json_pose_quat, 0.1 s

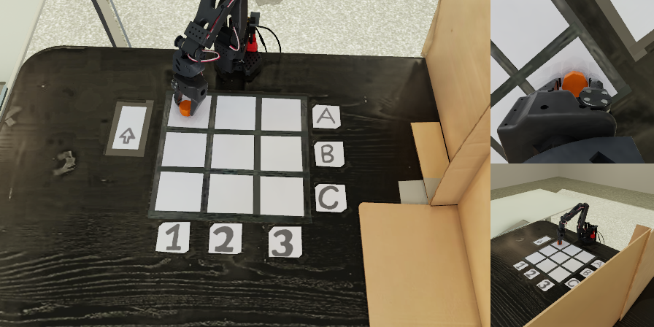R 138 -93 19, 16 -9 -98, -56 -83 -2, 33. Camera 744 71 795, -53 -3 -85, -10 99 3
{"arm": {"position": [0.138, -0.093, 0.019], "rotation": [0.019, 0.951, -0.295, 0.092], "gripper": 0.033}}

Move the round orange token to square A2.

{"arm": {"position": [0.136, -0.097, 0.023], "rotation": [0.018, 0.948, -0.304, 0.087], "gripper": 0.017}}
